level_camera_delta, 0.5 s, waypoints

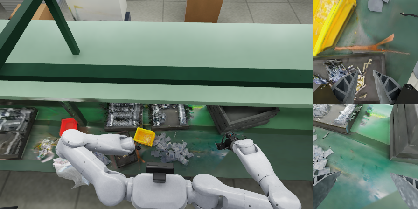R 412 1190 433, -20 84 50, 94 2 35, 82. L -189 1296 389, 1 99 13, 27 12 -95, 26. Camera 1382, -1 86 52, 100 1 0

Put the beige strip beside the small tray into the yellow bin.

L554541475482526527493
